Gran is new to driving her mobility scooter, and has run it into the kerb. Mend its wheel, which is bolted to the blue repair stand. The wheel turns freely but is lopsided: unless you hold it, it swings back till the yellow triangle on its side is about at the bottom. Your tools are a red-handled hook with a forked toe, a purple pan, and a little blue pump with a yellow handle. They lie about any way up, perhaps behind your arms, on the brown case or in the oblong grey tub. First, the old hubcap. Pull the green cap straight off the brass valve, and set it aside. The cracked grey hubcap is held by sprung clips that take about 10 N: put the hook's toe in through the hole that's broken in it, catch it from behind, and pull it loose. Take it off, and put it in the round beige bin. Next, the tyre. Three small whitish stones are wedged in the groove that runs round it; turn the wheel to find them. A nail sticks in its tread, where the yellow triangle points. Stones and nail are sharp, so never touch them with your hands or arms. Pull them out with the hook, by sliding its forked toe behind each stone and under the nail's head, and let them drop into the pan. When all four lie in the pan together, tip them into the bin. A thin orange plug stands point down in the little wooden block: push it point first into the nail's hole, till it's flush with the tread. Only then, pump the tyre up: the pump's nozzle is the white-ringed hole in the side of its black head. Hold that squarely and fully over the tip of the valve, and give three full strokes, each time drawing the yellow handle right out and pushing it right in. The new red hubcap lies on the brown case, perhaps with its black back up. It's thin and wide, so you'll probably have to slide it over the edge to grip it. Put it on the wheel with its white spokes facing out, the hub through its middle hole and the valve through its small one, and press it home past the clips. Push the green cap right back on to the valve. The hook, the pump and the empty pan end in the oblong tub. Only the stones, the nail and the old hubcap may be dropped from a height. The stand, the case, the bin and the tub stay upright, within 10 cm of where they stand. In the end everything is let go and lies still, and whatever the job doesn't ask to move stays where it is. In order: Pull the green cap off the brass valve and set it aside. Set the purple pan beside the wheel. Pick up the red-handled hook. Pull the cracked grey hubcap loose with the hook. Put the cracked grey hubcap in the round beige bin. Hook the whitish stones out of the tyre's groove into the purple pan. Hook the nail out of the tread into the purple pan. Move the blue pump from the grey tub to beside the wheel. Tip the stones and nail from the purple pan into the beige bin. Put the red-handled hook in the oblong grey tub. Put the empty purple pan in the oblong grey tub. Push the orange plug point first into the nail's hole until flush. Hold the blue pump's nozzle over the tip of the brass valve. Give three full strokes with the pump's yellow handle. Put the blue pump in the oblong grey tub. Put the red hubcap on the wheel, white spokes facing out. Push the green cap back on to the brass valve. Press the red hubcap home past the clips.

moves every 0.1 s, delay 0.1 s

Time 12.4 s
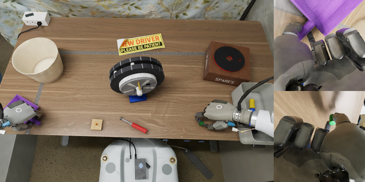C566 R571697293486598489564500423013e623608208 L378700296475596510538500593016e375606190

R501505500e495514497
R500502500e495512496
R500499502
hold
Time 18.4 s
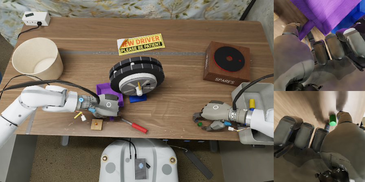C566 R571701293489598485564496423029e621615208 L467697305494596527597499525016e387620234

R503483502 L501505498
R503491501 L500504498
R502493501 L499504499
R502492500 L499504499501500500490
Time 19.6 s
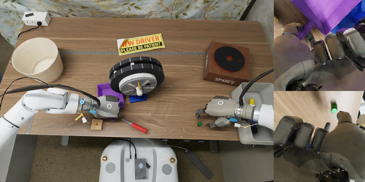C566 R571691294489598485564496423029e622611207 L468700305495596529597498525027e388621234

L499502498
L499501498
hold
hold
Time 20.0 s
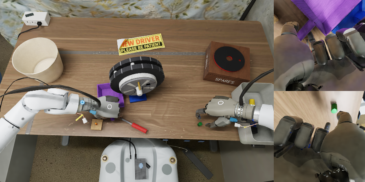C566 R572691294489598485564496423029e622611207 L468700304494596529597499525028e387620233

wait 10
L501485498
L502469496
L509469494499494498500
L515478491497489497500
L521492485495486497500
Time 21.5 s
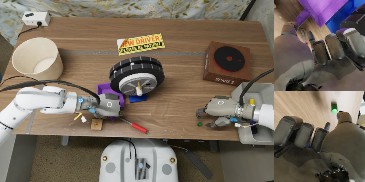C566 R572691294490598485564495423029e622611207 L471690302495596526595497531028e385618231

L524499483494485496500
L526501482493484495506
L526501482493484495506
L528500481494484495500
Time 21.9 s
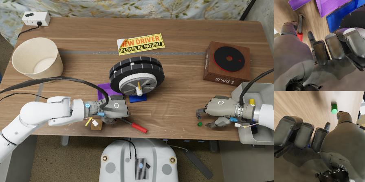C566 R572691294490598485564495423029e622611207 L480688297495599516585496552032e385621223

L529500480494484495500
L530499480493484495500
L530499480493484494500
L530499481493483494500
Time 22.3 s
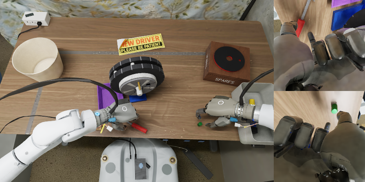C566 R572691294490598485564495423029e622611207 L491688291499600507568496573033e389629214

L530500479492484494500
L521499485495491496500
L518501488496492496500
L516503491497490497500
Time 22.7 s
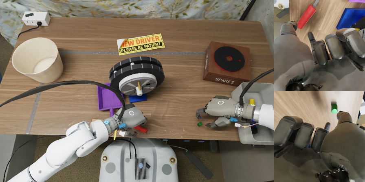C566 R572691294490598485564495423029e622611207 L499688286503600500554498584033e395636207

L519504487496491496500
L514502490497495497500
L507506495
L503508499
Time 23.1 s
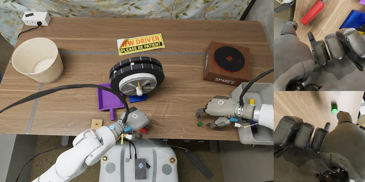C566 R572691294490598485564495423029e622611207 L504689283507600497547500588033e400640203

L501510499
L501509499
L501508499
L502508499
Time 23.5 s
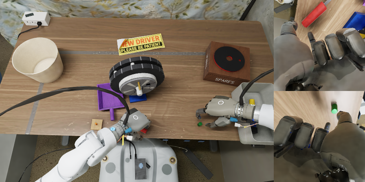C566 R572691294490598485564495423029e622611207 L504693282507600497546500589033e400640202

L502508500
L501505500
L501502500
hold
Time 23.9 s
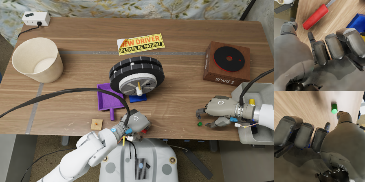C566 R572691294490598485564495423029e622611207 L504695282507600497546500589033e401641202

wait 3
L501505507
L501509512
L500509514
L500504509
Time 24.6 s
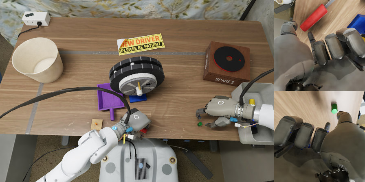C566 R572691294490598485564495423029e622611207 L505698285507600496546500589033e402642203

L500505504
L501507502
L501508501
L501506501
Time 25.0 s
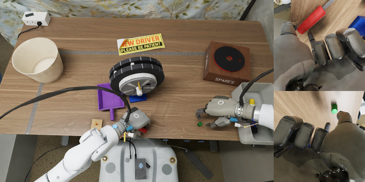C566 R572691294490598485564495423029e622611207 L505701286507600497546500589033e402642204

L501505501
L500506501
L500506501
L500503501499499500466
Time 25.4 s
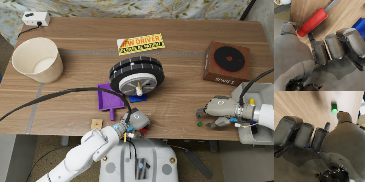C566 R572691294490598485564495423029e622611207 L505703286507600497546500589033e403642204

L500501501499499500466
L500499501500500500486
L500500501500500500486
L500500501500500500486
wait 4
R491479500500499507500 L500483500
R482457501501499514500 L500467500
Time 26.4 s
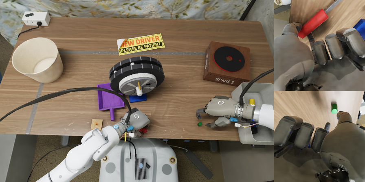C566 R570688294485598485564498424030e623610207 L505702285506600495546502589017e403642204

R481449503502498516500 L502453503504499493490
R481451501502498516500 L503450504506498488490
R480452501501498517500e499503503 L501455501507497486490
R478452501501498518500e498506504 L502457500508497484490
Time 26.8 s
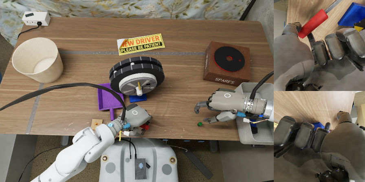C566 R561666294462591486565515425030e623608208 L507682287521598502543488589017e399639200

R477454503502498518500 L502459499507497483490
R477456502502498518500 L501460498507497483490
R477457501502498518505 L501461499507497483490
R476459501501498518505 L502461498507498484490
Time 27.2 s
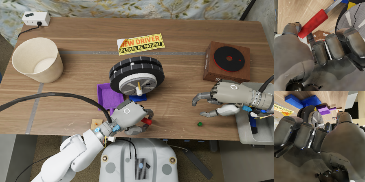C566 R552647295439578487559534427031e622611210 L509664288546588514534468588017e395636192

R475461501501497518500 L503461499507498484490
R474462500502497518500e490521506 L503460499507497483490
R474463500502497519500e488525505 L503460499507497482490
R474464500502498520500 L504460499507498482490
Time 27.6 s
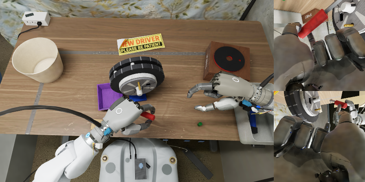C566 R542631296421560486551549429033e620616213 L511647288565572525521451585017e396635186

R474466501502498519500 L504460500506497483490
R474467500502497519500 L504460500506497483490
R474468500502497519500 L506458499507498482490e512508496
R473469500502497520500 L506459500507498482490
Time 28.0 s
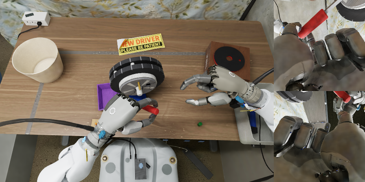C566 R534620296410541484539561431033e614624215 L512632288578553533506441580017e400637183

R473477499502498516500e472531505 L506462501507498484490
R474485498501499512500e473528501 L505468500506498486490
R479489499501499509500 L504474500504498489490
R489493499501499505500 L503485500502499494490
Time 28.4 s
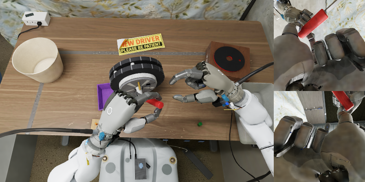C566 R523612296404521483527569433033e605635217 L514616288586530540489434574017e406641183

R491497498 L502487500502500495490
R491500498 L502486500503500494490
R491500498e490509496 L502486500503499494490
R493500499e490509496 L502489500502499495490
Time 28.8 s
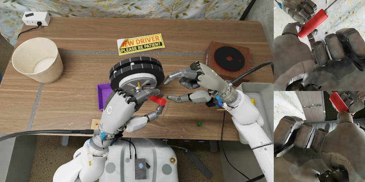C566 R520612296404520482527570434033e602637217 L515612288588524542484432572017e408643183

R494499499 L501491500501500496490
R495500498 L501492500502500497490
R495500498 L501492501502499497490
R495499499 L502492500501499497490
